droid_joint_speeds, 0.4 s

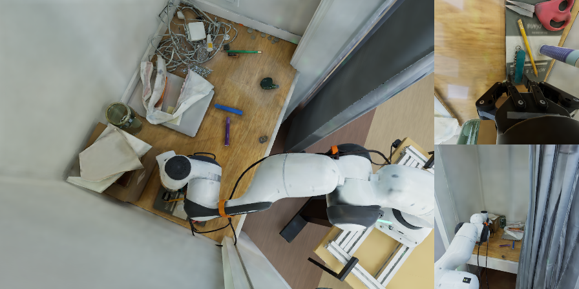R joints 28 71 13 -52 -8 134 15, 665 503 26, 10 21 -97, -38 91 15, 36. Camera 498 421 1102, 13 -14 -98, -73 -68 0

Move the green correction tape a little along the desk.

[-0.20, -0.46, 0.02, -0.55, 0.03, 0.01, -0.13, 0.59]
